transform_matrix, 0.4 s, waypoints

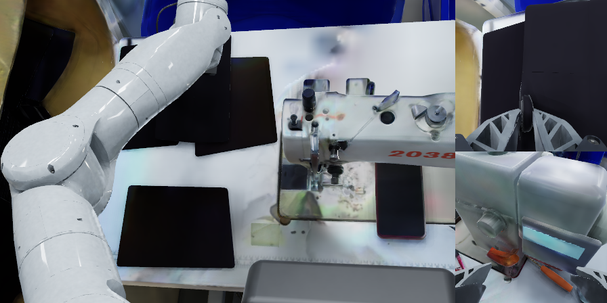R 259 -403 168, 75 32 -58, 40 -92 2, 79. L 561 352 55, 23 50 -84, 7 -87 -50, 9. Camera 3 -1 941, 40 21 -89, 10 -98 -19
right matrix: 0.525 0.402 0.750 0.259 0.249 -0.916 0.316 -0.403 0.814 0.021 -0.580 0.168; gripper: 0.079
left matrix: 0.972 0.065 0.225 0.561 -0.057 -0.866 0.496 0.352 0.227 -0.495 -0.839 0.055; gripper: 0.009

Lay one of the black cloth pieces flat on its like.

left matrix: 0.977 0.072 0.203 0.550 -0.072 -0.778 0.624 0.429 0.203 -0.624 -0.755 0.038; gripper: 0.000
